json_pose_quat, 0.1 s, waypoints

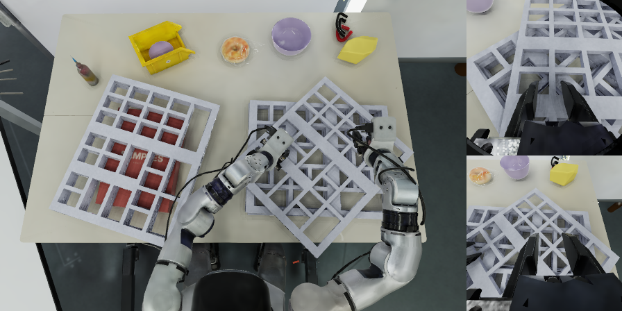R 405 -326 165, 77 2 -64, 3 -100 0, 35. L 395 -133 72, 53 -56 -64, -72 -69 2, 34. Camera 149 2 880, 26 1 -97, 1 -100 -1
{"right": {"position": [0.405, -0.326, 0.165], "rotation": [0.006, -0.904, -0.015, -0.427], "gripper": 0.035}, "left": {"position": [0.395, -0.133, 0.072], "rotation": [0.174, 0.834, -0.351, 0.388], "gripper": 0.034}}

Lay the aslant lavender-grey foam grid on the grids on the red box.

{"right": {"position": [0.405, -0.327, 0.167], "rotation": [0.008, -0.903, -0.017, -0.429]}, "left": {"position": [0.392, -0.138, 0.076], "rotation": [0.178, 0.830, -0.354, 0.392], "gripper": 0.035}}
